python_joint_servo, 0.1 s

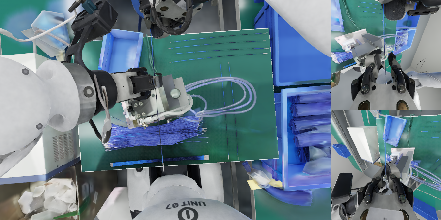R joints -131 84 141 -61 87 32 67, 475 41 375, -1 49 -87, 0 -87 -49, 2. L joints 112 46 -140 -114 -93 32 -36, 365 45 381, 18 -58 -80, 0 -81 59, 18. Camera 310 25 750, 0 0 -100, -8 -100 0
right.servo_j([-2.284, 1.465, 2.456, -1.059, 1.511, 0.561, 1.171])
right.gripper.move(0.002)
left.servo_j([1.959, 0.806, -2.445, -1.987, -1.623, 0.551, -0.632])
left.gripper.move(0.018)

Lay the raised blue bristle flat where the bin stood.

right.gripper.move(0.000)
left.servo_j([1.952, 0.798, -2.442, -1.988, -1.618, 0.554, -0.642])
